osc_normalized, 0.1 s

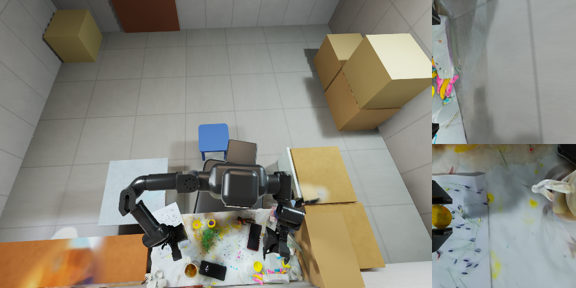R 273 -341 66, 12 4 -99, 42 -91 2, 27. L 363 231 209, 82 -11 -57, -14 -99 0, 105. Camera 279 -93 1494, -44 -2 -90, -5 100 0

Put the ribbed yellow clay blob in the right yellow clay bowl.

[-0.117, 0.127, -0.002, 0.000, 0.000, 0.000, 0.62, 0.000, 0.000, 0.000, 0.000, 0.000, 0.000, -1.00]
